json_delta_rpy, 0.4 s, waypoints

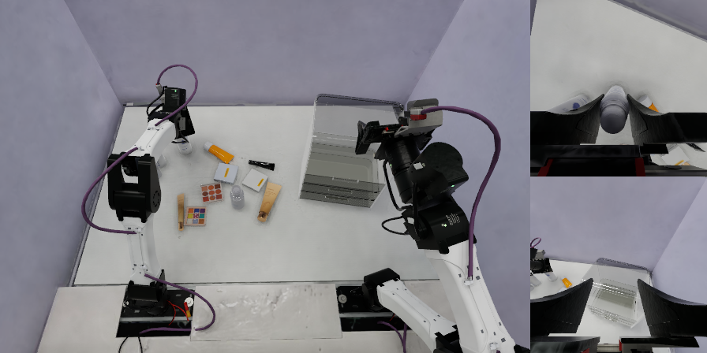R 286 -248 438, 99 9 7, 9 -99 5, 86. L 549 292 93, 65 23 -72, 34 -94 0, 44. Camera -156 15 940, 52 -2 -85, -2 -100 1

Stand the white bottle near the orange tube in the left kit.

{"right": {"position": {"x": 0.0, "y": 0.0, "z": 0.3}, "rotation": {"roll": 0.0, "pitch": -0.1, "yaw": 0.0}}, "left": {"rotation": {"roll": 0.1, "pitch": -0.5, "yaw": -0.8}, "grip": 0.89}}
